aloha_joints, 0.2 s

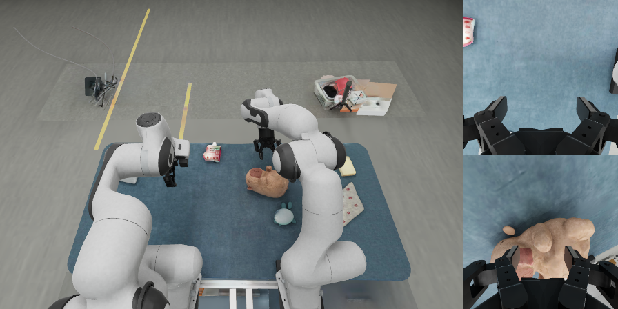R joints 8 43 2 -83 -1 85 -9, 527 -155 121, -65 -11 -76, -29 -88 37, 56. L joints 1 -41 0 -154 -1 113 44, 328 252 316, -1 -2 -100, -100 -5 1, 85. Camera -118 30 1163, 54 0 -84, 0 -100 0
[0.015, -0.717, 0.007, -2.686, -0.019, 1.966, 0.769, 1.00, 0.141, 0.748, 0.039, -1.454, -0.015, 1.488, -0.159, 0.66]

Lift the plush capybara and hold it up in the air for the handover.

[0.015, -0.717, 0.007, -2.686, -0.019, 1.966, 0.769, 1.00, 0.143, 0.728, 0.038, -1.543, -0.022, 1.559, -0.151, 0.66]
